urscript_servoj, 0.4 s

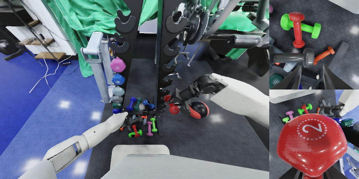R joints -39 -71 51 130 9 20 72, 387 -168 689, -1 41 -91, 30 87 39, 29. L joints 17 34 -63 -82 -56 -21 64, 355 120 225, -15 -7 -99, -41 91 -1, 39. Torso joints -611. Base. Camera 159 58 1161, 57 -1 -82, 0 -100 0
servoj([-0.6883, -1.2331, 0.8863, 2.2736, 0.1620, 0.3462, 1.2522]) # right
rq_move(173) # right
servoj([0.2950, 0.5958, -1.1022, -1.4318, -0.9744, -0.3639, 1.1162]) # left
rq_move(145) # left
set_torso([-0.611])
set_base([0.000, 0.000, 0.0000])

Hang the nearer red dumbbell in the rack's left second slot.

servoj([-0.7753, -1.3570, 0.7606, 2.2163, -0.0571, 0.5408, 1.2058]) # right
rq_move(255) # right
servoj([0.3205, 0.5149, -1.1398, -1.3434, -1.0164, -0.3830, 1.1087]) # left
rq_move(144) # left
